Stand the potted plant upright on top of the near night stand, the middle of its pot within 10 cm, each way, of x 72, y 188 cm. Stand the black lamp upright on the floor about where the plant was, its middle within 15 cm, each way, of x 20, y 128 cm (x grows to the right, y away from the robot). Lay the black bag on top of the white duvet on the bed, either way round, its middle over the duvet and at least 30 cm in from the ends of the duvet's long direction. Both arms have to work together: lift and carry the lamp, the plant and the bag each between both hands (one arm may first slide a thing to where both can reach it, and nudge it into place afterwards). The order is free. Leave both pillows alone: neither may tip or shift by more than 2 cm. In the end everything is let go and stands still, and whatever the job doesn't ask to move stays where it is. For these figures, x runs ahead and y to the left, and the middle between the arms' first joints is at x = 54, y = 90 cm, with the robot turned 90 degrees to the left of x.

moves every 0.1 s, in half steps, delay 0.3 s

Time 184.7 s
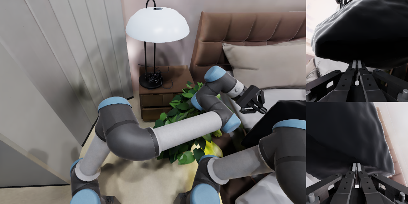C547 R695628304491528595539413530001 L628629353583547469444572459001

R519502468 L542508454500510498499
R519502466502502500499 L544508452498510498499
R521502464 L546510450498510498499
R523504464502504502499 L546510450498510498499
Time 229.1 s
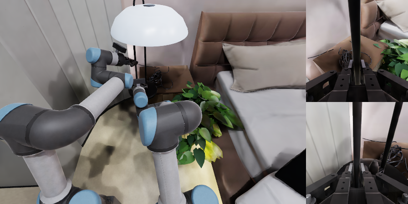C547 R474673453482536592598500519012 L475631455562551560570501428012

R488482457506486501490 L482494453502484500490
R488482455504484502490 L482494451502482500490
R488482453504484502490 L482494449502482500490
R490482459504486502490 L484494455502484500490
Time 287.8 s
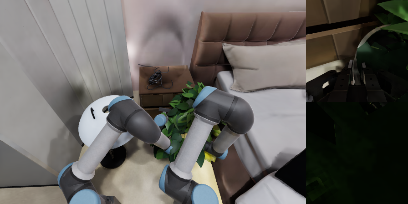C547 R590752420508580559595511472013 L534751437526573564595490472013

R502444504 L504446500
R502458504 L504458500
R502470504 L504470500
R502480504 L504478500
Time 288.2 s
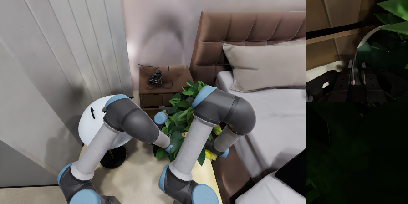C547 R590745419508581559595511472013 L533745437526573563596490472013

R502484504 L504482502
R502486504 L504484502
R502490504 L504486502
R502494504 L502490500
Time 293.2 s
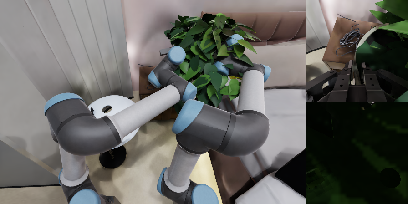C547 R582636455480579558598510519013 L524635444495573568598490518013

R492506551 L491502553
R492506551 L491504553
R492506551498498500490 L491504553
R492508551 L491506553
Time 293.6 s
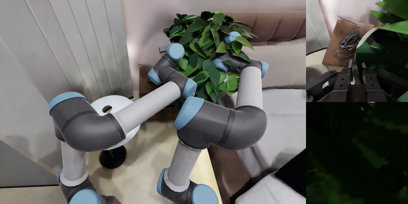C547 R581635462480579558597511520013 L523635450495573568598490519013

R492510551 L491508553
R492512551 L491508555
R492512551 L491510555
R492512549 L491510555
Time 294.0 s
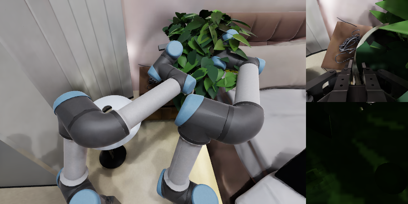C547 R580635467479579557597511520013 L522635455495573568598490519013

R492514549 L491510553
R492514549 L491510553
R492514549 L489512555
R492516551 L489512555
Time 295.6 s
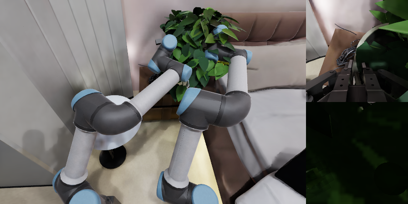C547 R576638490479579557597511521013 L519638478495573568598490519013

R492520549 L489516553
R490520549 L489518553
R492522549 L489518553
R492522547 L489518553
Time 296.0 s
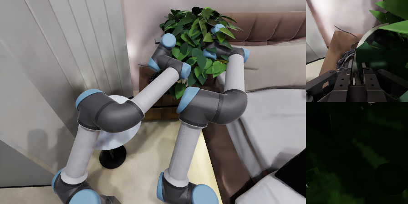C547 R575639496479579557597511521013 L518639484495573568598490519013

R492524547 L489520553
R492526545 L488522551
R492528545 L488524549
R492528543 L490526547
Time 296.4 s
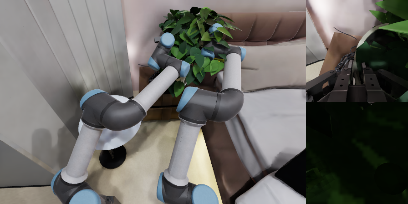C547 R574641502479579557597511521013 L517640490495573568598490519013

R491528539 L490524543
R493524533 L491522537
R494526525 L493524531
R496530518 L492526525
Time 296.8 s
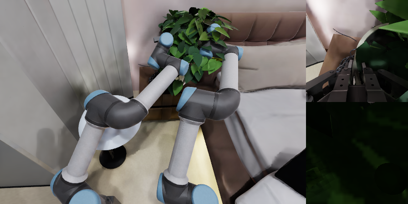C547 R574643506479579557597511521013 L516642494495573568598490519013

R497532514 L494528521
R497532512 L493528517
R497530510 L493528515
R497528510 L495526514
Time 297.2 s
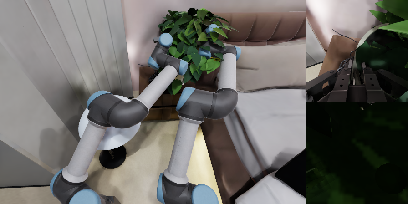C547 R573645510479579557597511520013 L516645498494573568598490519013

R497524508 L495524512
R499526506 L495524510
R498526504 L495524508
R498526502 L497524506
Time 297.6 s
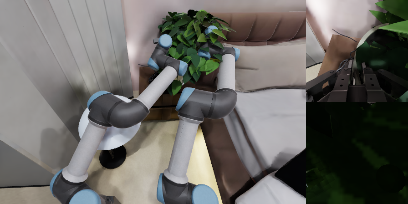C547 R573647511479579557597511521013 L516647499495573568598490519013

R498524500 L497522506
R498524500 L497520506
R498522500 L497518506
R498520500 L497518506
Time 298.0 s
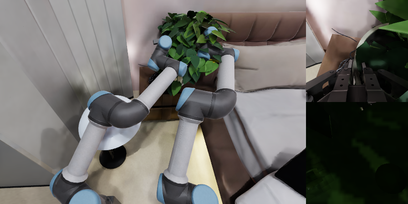C547 R573649511479579557597511521013 L516648499495573568598490519013

R498518500 L497518506
R498516500 L496518504
R498516500 L496516504
R498514500 L496514504
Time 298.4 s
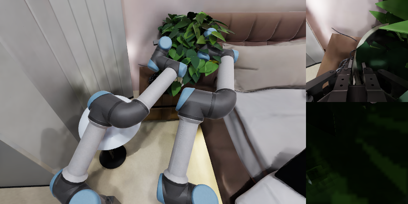C547 R573650511479579557597511521013 L516650499494573568598490519013

R498514500 L494514505
R498514498 L494512505
R498514498 L496512504
R498514498 L496510504
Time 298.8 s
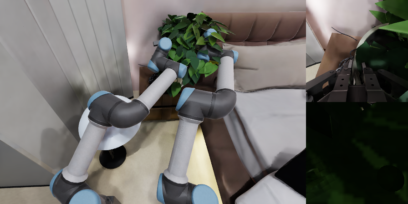C547 R573652512479579557597511520013 L516651499494573568598490519013

R498514498 L494512503
R498516498 L494514503
R496518498 L494516503
R496518498 L494516503
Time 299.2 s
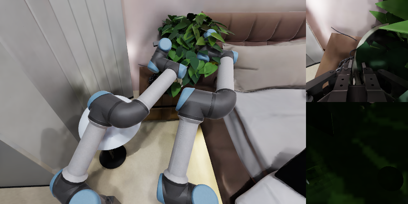C547 R573652512479579558597510520013 L516652500495573569598489519013

R496518496 L494516503
R496518496 L494516503
R496518496 L494516501
R496518496 L494516501
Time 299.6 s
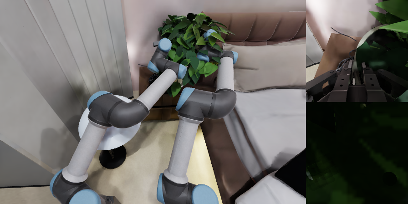C547 R573652512480579558597510521013 L516652500495572569598489519013

R496518496 L494516501
R496518496 L494516501
R496518496 L494516503
R496518496 L494516503
R496518498494500503529 L494516503498498502529
R496518498494500503529 L494516503498498502529
R496518498494500501529 L494516503498498502529
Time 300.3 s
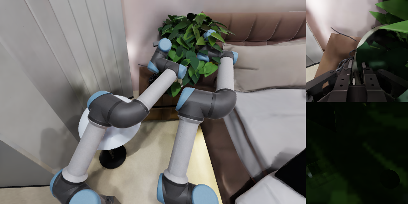C547 R573652512480579558597510521013 L516652500495572569598489519013

R498518498496500500529 L496516502498498502529
R498520498496500500520 L496516500496498502525
R500518500496500500505 L498514500498498502511
R500518500 L498514502
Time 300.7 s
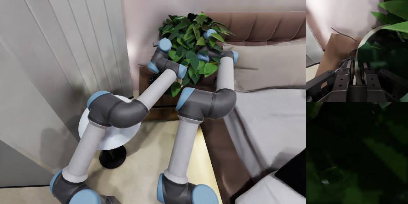C547 R573652512479579558597510520030 L515652500495572569598489519024

R500514500 L500510502
R502508500 L500506502
hold
hold
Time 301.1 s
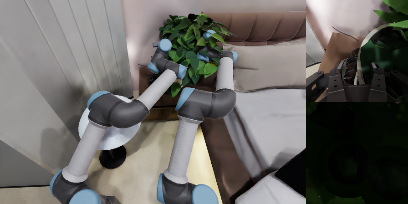C547 R572654511479580557597511520042 L515653500493573568598490520042

R502496500
R500496500 L502496500
R505478488 L503480484
R510462475 L503466470
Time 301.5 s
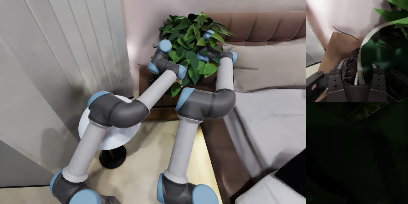C547 R572655511479580556597511520042 L515654500493573568598491520042

R516434448 L501440440
R520410426 L499414416
R519392398 L488396389
R517382378 L481386369
R513404398 L480408391500502498504
R511404391 L474406384
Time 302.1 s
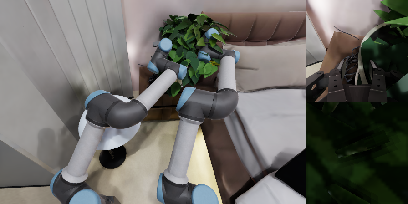C547 R574649507479580556597511520042 L515649494493573568598491520042

R510404383 L469404376
R511396369 L464396363
R509416393 L470416388
R508412385 L466412383
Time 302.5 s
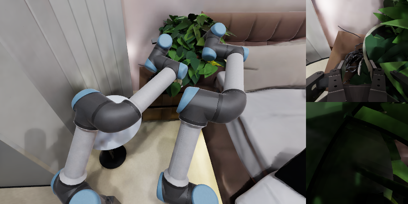C547 R576636493479580556597511520042 L512637479494573568598490520045

R506410379 L463410377
R506400367 L460400363
R505418391 L468418388
R506414385 L466414383
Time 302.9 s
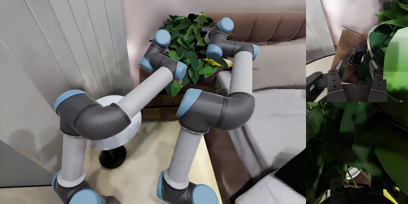C547 R577626479479580556597511520042 L508627465494573568598490519046

R506410379 L463412377
R506402365 L458402363
R505420391 L464420389
R504416383 L462416383
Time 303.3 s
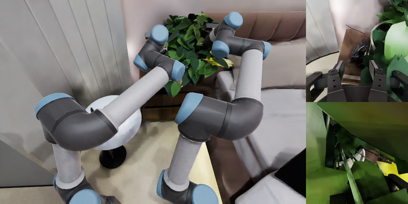C547 R577616465479580556597511520042 L504617451494573568598490519046

R504412379 L461412377
R504404365 L458404363
R506400361 L456400359
R506402361 L456402359
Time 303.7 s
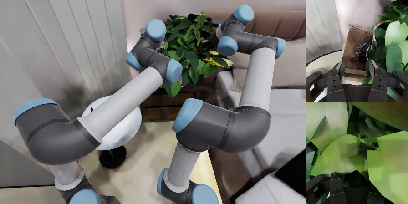C547 R578606451479580556597511520042 L500607437494573568598490519046

R504414379 L461414377
R503428397 L465428395
R502448428 L475448426
R500464452 L484466451
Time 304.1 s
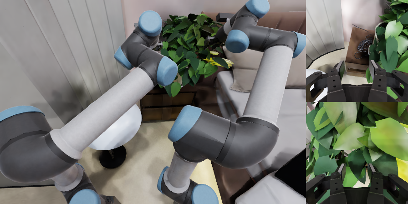C547 R579595436479580556597511520042 L495595421494573568598490519046

R500476472 L490480473
R499482484 L495488484
R499486490 L495490490
R499488492 L497492494
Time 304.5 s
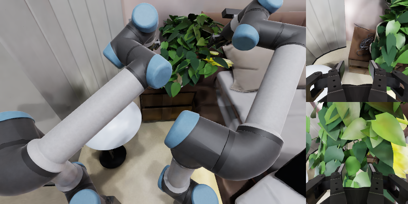C547 R579590428479580556597511520042 L492590413494573568598490519046

R499490494 L498496496
R500492496
R500496498
hold
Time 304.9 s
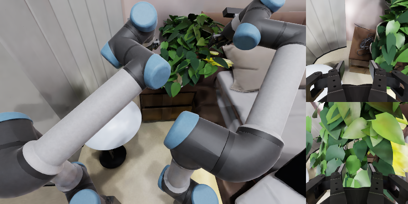C547 R579589427479580556597511520042 L492589412494573568598490519046

hold
hold
hold
hold
